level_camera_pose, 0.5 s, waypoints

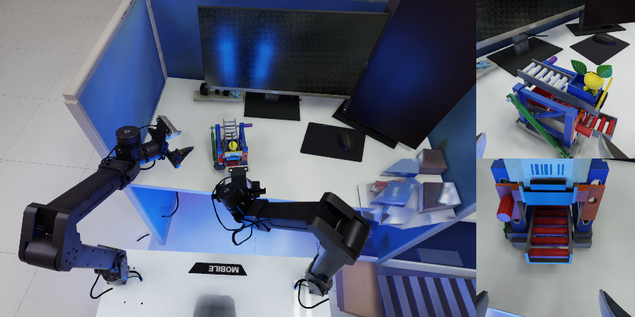R 15 843 467, -11 51 85, 99 0 13, 72. L -153 719 549, 76 28 59, 61 4 -79, 72. Camera 946, 2 83 56, 100 -3 0
R504711367489551585599500513072 L462680387576528559561504421072

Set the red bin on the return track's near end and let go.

R505711366490551585599500512072 L462680387576528559560503420072
